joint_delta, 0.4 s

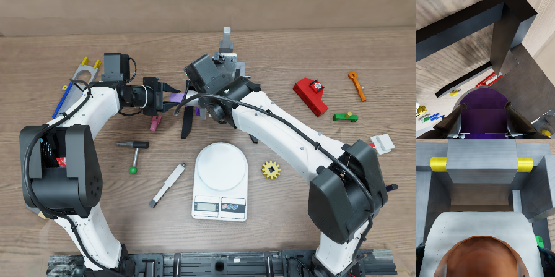R joints 38 115 93 -37 27 35, 443 -15 157, 64 -7 -76, -10 -99 1, 69. L joints 0 119 79 -24 51 -84, 452 116 104, 27 -77 -58, 85 -8 51, 26. Camera 65 26 792, 35 0 -94, -3 -100 -1

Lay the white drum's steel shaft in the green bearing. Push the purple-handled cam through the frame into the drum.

R500500500500500499459 L487472483512480483474
